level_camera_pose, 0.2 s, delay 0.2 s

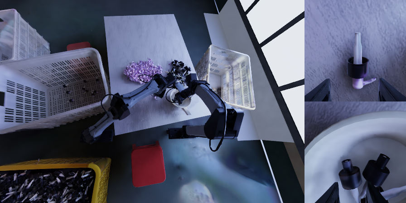R 258 682 240, -23 97 2, 82 18 55, 31. L 98 681 275, 3 99 17, 92 4 -40, 51. Camera 745, 9 95 29, 100 -9 0
R565670310477597502582518555031 L524670319503599517592504460051

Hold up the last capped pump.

R566660309472596506584522550032 L525679319502599516592505460051
